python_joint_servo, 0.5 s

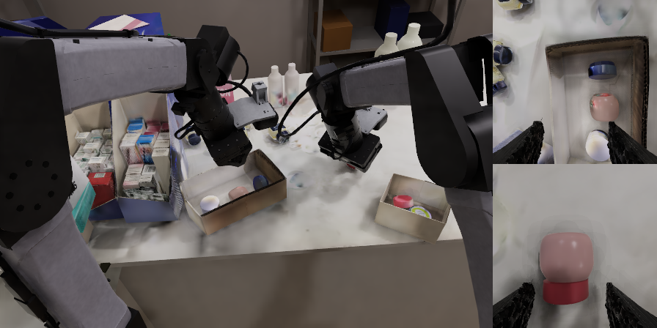R joints 24 131 98 -44 22 55, 465 -90 26, 34 -26 -90, -56 -83 3, 58. L joints -12 95 72 -45 3 45, 370 143 124, 34 -13 -93, -81 -54 -23, 51. Camera -89 0 549, 70 19 -69, 17 -98 -9
right.servo_j([0.420, 2.280, 1.713, -0.773, 0.380, 0.957])
right.gripper.move(0.058)
left.servo_j([-0.214, 1.663, 1.253, -0.786, 0.045, 0.793])
left.gripper.move(0.051)

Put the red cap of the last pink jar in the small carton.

right.servo_j([0.419, 2.289, 1.698, -0.735, 0.375, 0.954])
left.servo_j([-0.214, 1.663, 1.253, -0.787, 0.045, 0.793])
